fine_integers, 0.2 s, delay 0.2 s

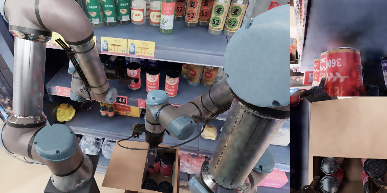R 98 -4 -376, -21 1 -98, 97 -9 -21, 87. L 465 104 -216, 27 -90 -34, 96 29 0, 66. Camera -328 -6 373, 74 6 -67, 8 -100 0
9827,-446,-37568,-22003,-20116,2197,8735,46452,10433,-21598,11951,16211,-8434,6638

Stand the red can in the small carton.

11527,-519,-34316,-22141,-20240,1997,8718,46433,10437,-21587,11952,16205,-8431,2595
